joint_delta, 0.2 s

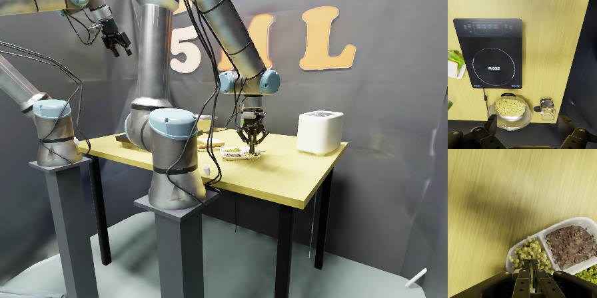R joints 72 -82 129 -137 -90 -31, 445 -305 37, 1 0 -100, -24 97 0, 5. L joints 73 -126 111 -104 -83 -16, 381 361 424, 49 -2 -87, -1 100 -3, 88. Camera -479 -763 311, 81 52 -25, 54 -84 0

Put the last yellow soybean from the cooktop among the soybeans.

R500500500500500500496
